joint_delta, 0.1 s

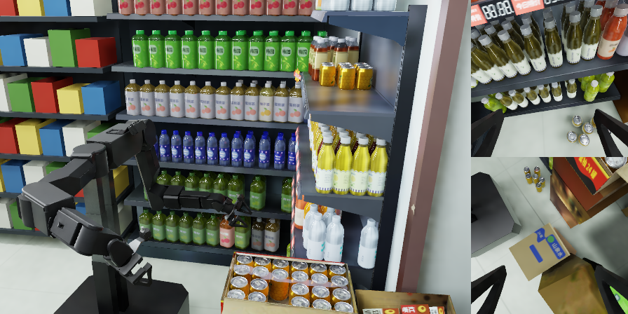R joints -91 81 93 -55 -60 87 30, 465 -558 -406, 23 42 -88, 88 -48 0, 99. L joints 7 -10 -1 87 0 0 -34, 616 273 -644, 86 9 -51, 0 -98 -17, 99. Torso joints 100. Base. Camera 978 -1459 324, -22 91 -34, 97 24 0

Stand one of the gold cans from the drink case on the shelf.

L500500500500500500500499 B510502505
